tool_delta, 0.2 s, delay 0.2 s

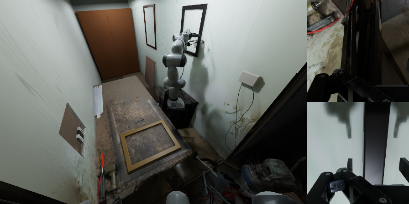R 524 251 1553, 92 1 40, -40 0 92, 75. L -288 612 -8, -46 89 3, -12 -3 -99, 87. Camera 1001, -4 64 77, 100 6 0

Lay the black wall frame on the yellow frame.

R499501531499500500501
